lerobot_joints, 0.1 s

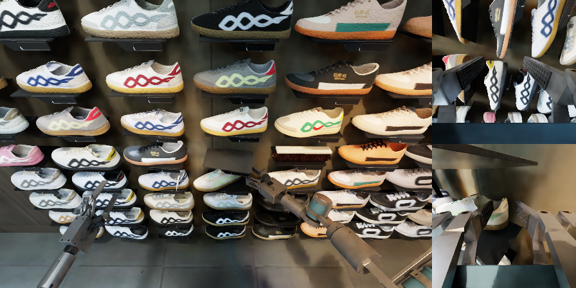R joints 133 -76 -133 -37 -29 -23 61, 708 -140 78, 81 56 -16, 57 -82 2, 46. L joints -65 -48 127 -99 112 48 -60, 515 392 177, 99 -12 -2, -4 -15 -99, 77. Torso joints 28. Base. Camera 51 -1 810, 75 0 -66, 0 -100 0
{"right_j1.pos": 133.3, "right_j2.pos": -76.5, "right_j3.pos": -132.7, "right_j4.pos": -37.2, "right_j5.pos": -28.9, "right_j6.pos": -22.9, "right_j7.pos": 61.3, "right_grip.pos": 49, "left_j1.pos": -65.1, "left_j2.pos": -48.1, "left_j3.pos": 127.2, "left_j4.pos": -99.0, "left_j5.pos": 112.2, "left_j6.pos": 48.0, "left_j7.pos": -59.8, "left_grip.pos": 82, "t1.pos": 27.7, "forward.pos": 0.0, "left.pos": 0.0, "turn_left.pos": 0.0}

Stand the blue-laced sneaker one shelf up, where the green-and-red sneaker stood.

{"right_j1.pos": 136.5, "right_j2.pos": -80.9, "right_j3.pos": -129.9, "right_j4.pos": -26.9, "right_j5.pos": -27.4, "right_j6.pos": -28.7, "right_j7.pos": 56.3, "right_grip.pos": 51, "left_j1.pos": -65.1, "left_j2.pos": -48.1, "left_j3.pos": 127.2, "left_j4.pos": -99.0, "left_j5.pos": 112.2, "left_j6.pos": 48.0, "left_j7.pos": -59.8, "left_grip.pos": 84, "t1.pos": 27.7, "forward.pos": 0.0, "left.pos": 0.0, "turn_left.pos": 0.0}
